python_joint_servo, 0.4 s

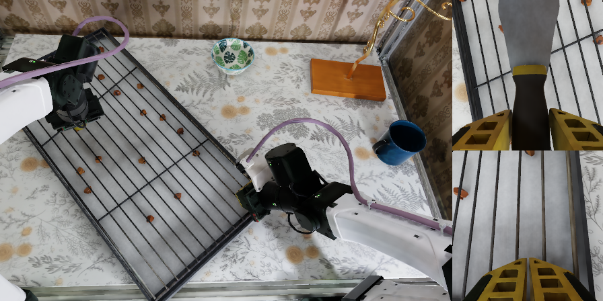R joints 31 81 30 -3 -14 -1, 249 -100 47, 36 51 -78, 65 -73 -18, 0. L joints -17 103 78 -46 -21 -38, 403 266 113, 37 27 -89, 49 -87 -7, 30. Camera -11 -5 727, 47 -8 -88, -3 -100 7
right.servo_j([0.538, 1.408, 0.530, -0.050, -0.242, -0.022])
right.gripper.move(0.000)
left.servo_j([-0.299, 1.797, 1.358, -0.800, -0.365, -0.659])
left.gripper.move(0.030)

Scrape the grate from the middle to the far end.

right.servo_j([0.535, 1.429, 0.522, -0.089, -0.232, -0.022])
left.servo_j([-0.517, 1.707, 1.176, -0.633, -0.528, -0.767])
left.gripper.move(0.000)
